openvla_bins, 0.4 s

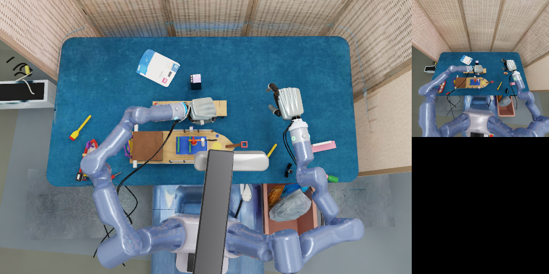R 229 -132 1130, -63 -10 77, -18 -95 -27, 46, tips -35 78 133, -33 143 133, -28 83 92, -42 84 79, -72 98 93. L -14 -58 1242, -5 52 86, 97 -20 17, 12, tips 15 86 121, 13 122 122, 15 85 84, 29 85 71, 58 99 87. Camera 1422, 0 -17 -99

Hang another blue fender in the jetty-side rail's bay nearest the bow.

128 128 128 128 128 128 141 128 128 128 128 128 128 128 128 128 128 128 128 128 128 128 133 132 147 131 131 138 0 128 128 128 128 128 128 128 128 128 128 128 128 128 128 128
